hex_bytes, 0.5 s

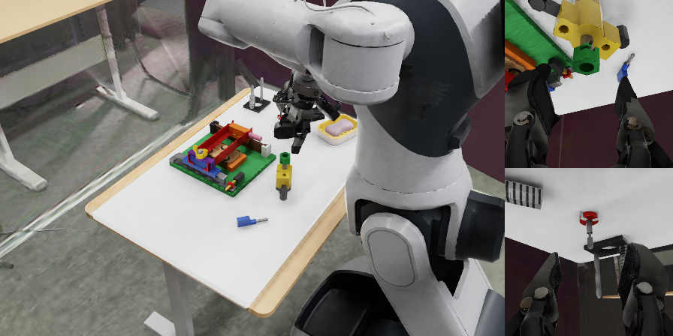R 113 812 1298, -24 89 40, -90 -5 -43, 55. L 99 734 985, -23 97 -12, 44 -1 -90, 54. Camera 883, 0 64 77, 100 0 0

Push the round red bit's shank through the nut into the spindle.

7E87EA8478C77888588BA8008008008008008008AD
